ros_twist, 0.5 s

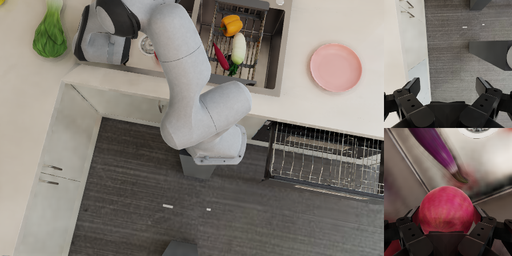R 420 -545 122, 24 3 -97, -86 48 -19, 77. L 334 242 534, 1 -1 -100, -100 2 -1, 85. Camera -6 -7 1498, 4 -21 -98, -98 -18 0

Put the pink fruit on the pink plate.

right_twist: {linear: {x: -0.061, y: -0.017, z: 0.053}, angular: {x: 0.03, y: 0.02, z: -0.05}}
right_gripper: {position: 0.037}
left_twist: {linear: {x: 0.000, y: 0.000, z: 0.000}, angular: {x: 0.00, y: 0.00, z: 0.00}}
left_gripper: {position: 0.085}
